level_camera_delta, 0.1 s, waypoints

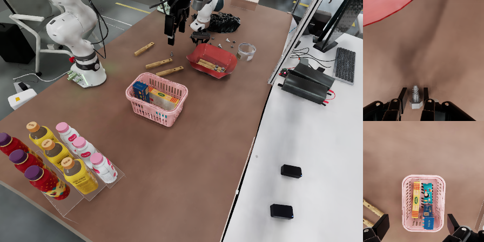R 6 392 662, -1 100 1, -39 0 -92, 91. L 185 838 1324, 1 99 14, -99 -1 10, 30. Camera 852, 5 80 59, 100 -6 0

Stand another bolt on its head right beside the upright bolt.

L498498496500499499501
